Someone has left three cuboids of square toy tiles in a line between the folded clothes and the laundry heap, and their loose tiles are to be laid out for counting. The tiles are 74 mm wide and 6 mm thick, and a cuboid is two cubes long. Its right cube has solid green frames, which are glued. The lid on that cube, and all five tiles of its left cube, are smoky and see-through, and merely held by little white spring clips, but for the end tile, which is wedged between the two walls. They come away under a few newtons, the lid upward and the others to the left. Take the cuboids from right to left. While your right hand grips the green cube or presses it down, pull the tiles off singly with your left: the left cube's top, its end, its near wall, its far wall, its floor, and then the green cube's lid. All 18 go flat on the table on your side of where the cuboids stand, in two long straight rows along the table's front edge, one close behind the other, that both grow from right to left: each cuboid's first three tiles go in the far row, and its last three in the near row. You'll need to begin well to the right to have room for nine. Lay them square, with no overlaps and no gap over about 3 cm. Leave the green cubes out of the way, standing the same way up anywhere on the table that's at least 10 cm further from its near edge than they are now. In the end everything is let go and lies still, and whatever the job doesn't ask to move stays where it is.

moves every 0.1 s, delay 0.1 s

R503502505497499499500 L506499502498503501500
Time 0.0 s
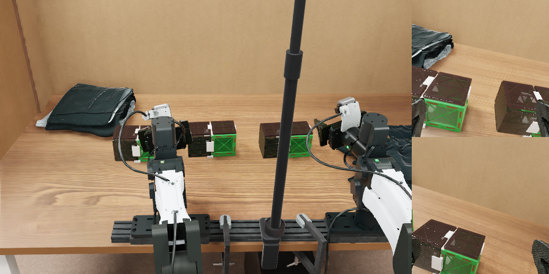C533 R586657527468497595594483531092 L470665528493510599598482509092

R506504510494498498500 L512498505496506503500
R504509516490492496500 L526497510494513506500
R499506519489485494500 L536491513494518509500
R491497519493478492500 L540486515495520512500
R484488519498472491500 L541485516496521513500
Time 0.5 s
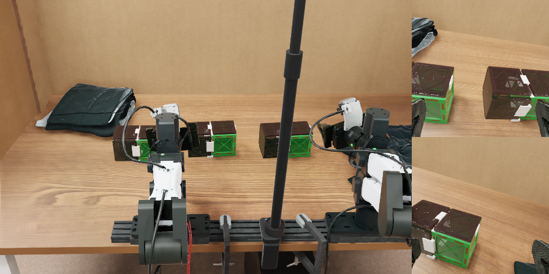C533 R590665534466514593592486536092 L479669531506521598599486497092

R482484519501470490500 L542485517497522514500
R483485519502470490500 L543485518498522514500
R486488520503470489500 L545485519498523514500
R488489520503471489500 L545485519498523514500
R491491522504472488500 L545485519499524513500
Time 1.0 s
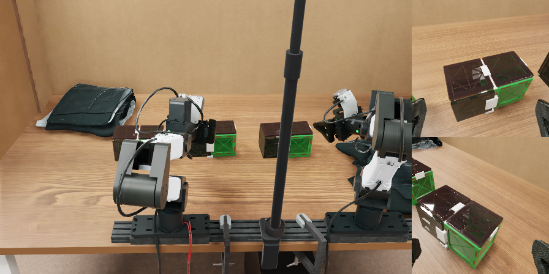C533 R586669542440531574574488566092 L495670537528535589596500470092

R493492523506473488500 L546485519500524512500
R496488518509480491500 L533485513502518508500
R497491519510481491500 L534486513501518508500
R496495520506479491500 L538487515500520509500
R497495519506483493500 L532487513501517507500
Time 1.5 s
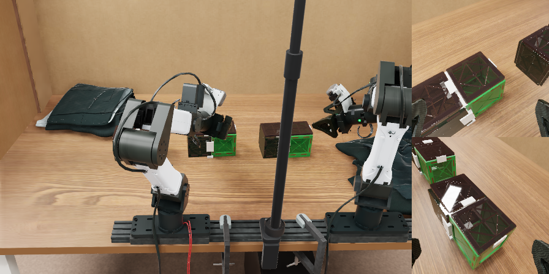C533 R585672548426543552553490584092 L509670543543547577585508448092

R497496519508482492500 L534488513501518507500
R494500517505479492500 L538490514499520509500
R495499517506482493500 L533489513501517506500
R496502518507481492500 L534488513501518506500
R496504517503480491500 L538491514499520508500
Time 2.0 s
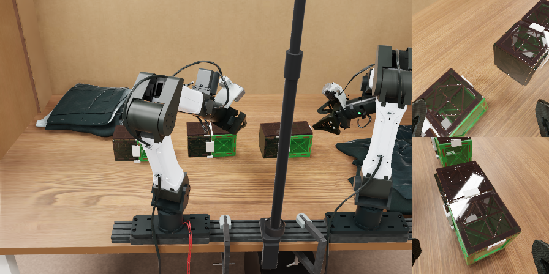C533 R584676553420551532533493594092 L521671548552557564571512431092

R497504517504483492500 L533489513501517506500
R498508517505482491500 L535491513501519506500
R498510515501480490500 L539494512499521508500
R497516518500477489500 L546497515497525509500
R498520518500476489500 L547497514497526509500
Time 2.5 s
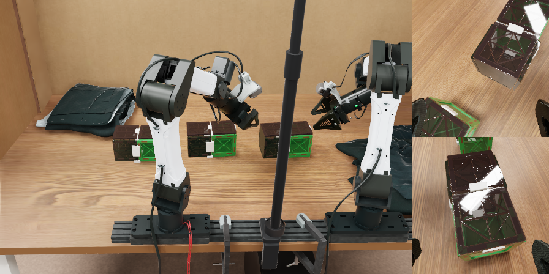C533 R583679556419558511513499599092 L531672552555567549556513418092

R500514514503483492500 L545497514498526508500
R501507510506489494500 L541496512499524507500
R501500506505494497500 L534496510500520505500
R499497505503497498500 L529497509501517503500
R498498505502498499500 L525497508501515501500
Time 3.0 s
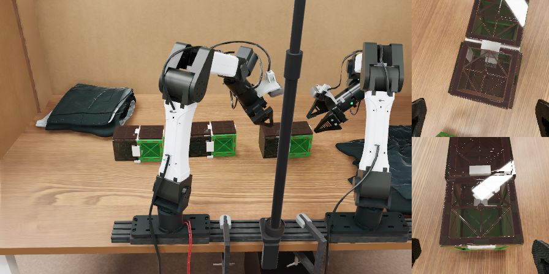C533 R583684559424565495494501600092 L546676556554581523528509404092

R498498504 L522498507501513501500
R498499504 L519498505501511500500
R499500502 L518498505501510500500
L517498504500509500500
L517498504500509500500
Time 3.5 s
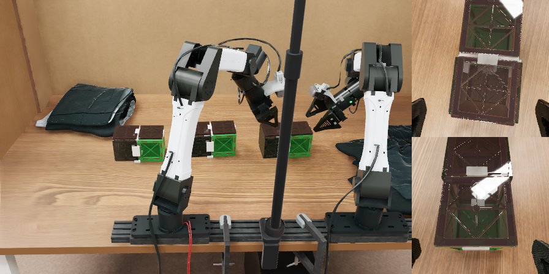C533 R582684560425566495493499600092 L551677558553584516517508402092

L516498503501508499500
L514497503501507498500
L512497502500506498500
L511497501500505498500
L510497501501504498500
